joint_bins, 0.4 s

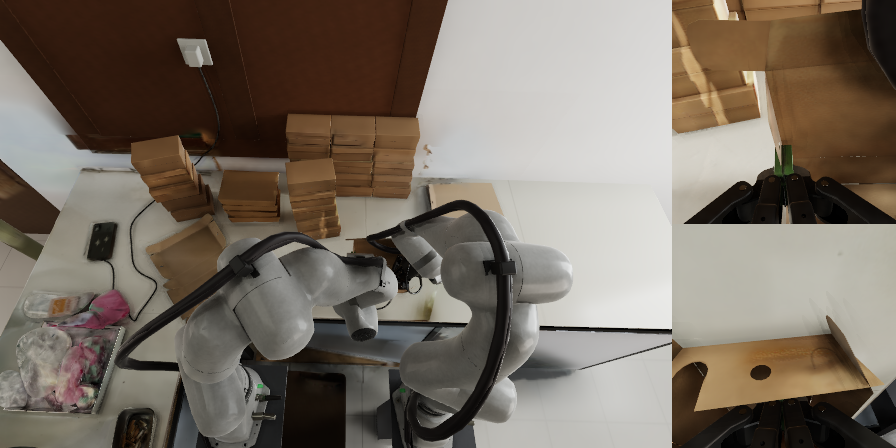R joints -21 12 23 -153 49 150 49, 368 -195 17, -8 45 -89, -100 -1 9, 0. L joints -62 19 6 -141 109 127 -154, 425 -62 86, 89 6 -45, 5 -100 -4, 3. Camera -125 8 1235, 51 -1 -86, 2 -100 2

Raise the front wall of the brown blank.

128 128 128 128 128 128 128 0 127 128 129 128 128 128 128 0
